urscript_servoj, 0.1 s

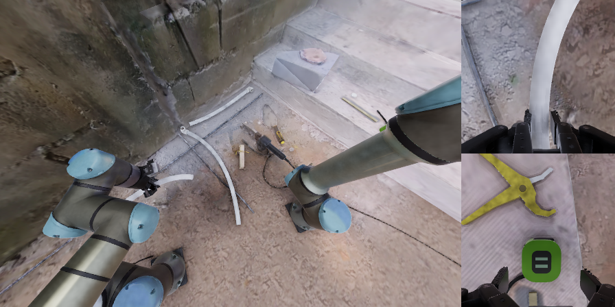R joints 9 -80 88 -99 -90 -95, 220 -887 275, 0 1 -100, -26 97 1, 84. L joints 59 -105 131 -117 -90 -127, 364 289 151, 1 0 -100, -99 -11 -1, 25. Camera 150 0 753, 37 -13 -92, -34 -94 0
servoj([0.1601, -1.3881, 1.5330, -1.7240, -1.5725, -1.6611]) # right
rq_move(9) # right
servoj([1.0269, -1.8375, 2.2874, -2.0417, -1.5626, -2.2117]) # left
rq_move(183) # left

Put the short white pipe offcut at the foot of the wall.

rq_move(8) # right
servoj([1.1640, -1.6823, 2.2709, -2.2316, -1.5318, -2.1863]) # left
rq_move(254) # left
